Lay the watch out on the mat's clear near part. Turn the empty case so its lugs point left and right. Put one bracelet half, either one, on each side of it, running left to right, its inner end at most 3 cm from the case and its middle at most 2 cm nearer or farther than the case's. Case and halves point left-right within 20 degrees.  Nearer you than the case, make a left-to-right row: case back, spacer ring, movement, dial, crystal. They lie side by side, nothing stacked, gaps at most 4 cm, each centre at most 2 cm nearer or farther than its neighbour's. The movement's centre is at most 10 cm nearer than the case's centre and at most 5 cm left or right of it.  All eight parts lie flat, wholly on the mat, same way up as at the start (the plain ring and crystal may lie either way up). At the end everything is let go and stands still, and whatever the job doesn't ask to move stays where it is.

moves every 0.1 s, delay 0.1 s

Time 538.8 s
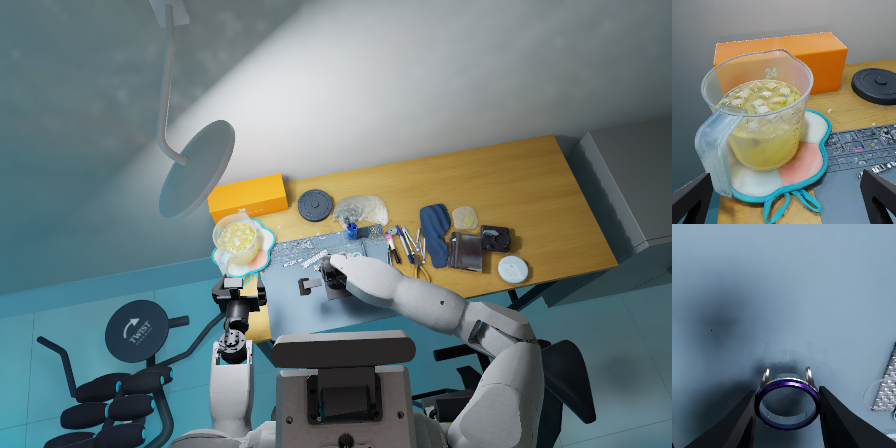C565 R500828350500600501484499599039e596775299 L436799355497532595600502502090e446792196

R498513492
R499507499
R501504505
R501503502
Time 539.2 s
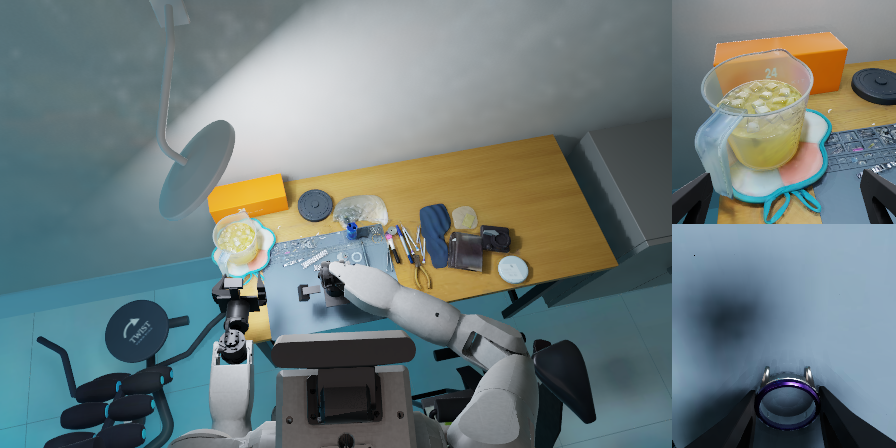C565 R500833348500600499486501599039e593780294 L436799355497532595600502502090e446792196

hold
hold
hold
R501500501500500500517
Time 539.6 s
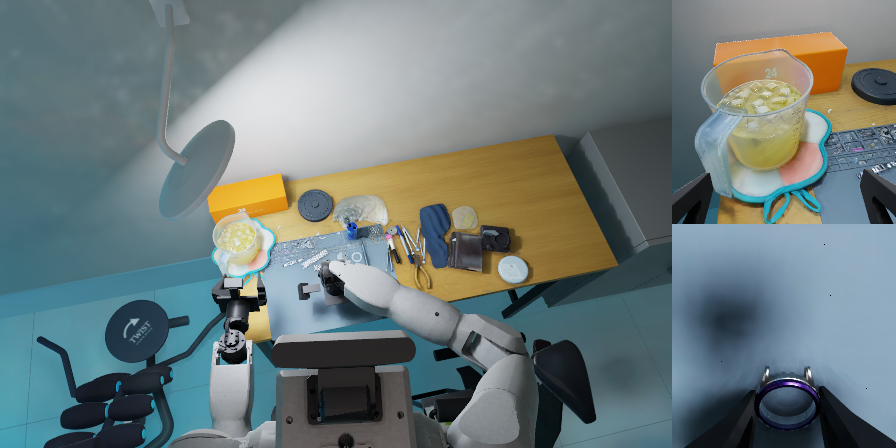C565 R500833348500600499486501599039e593780294 L436799355497532595600502502090e446792196

R501500500500500500517
R502491502500500500510
R503483505
R503481519500496500500
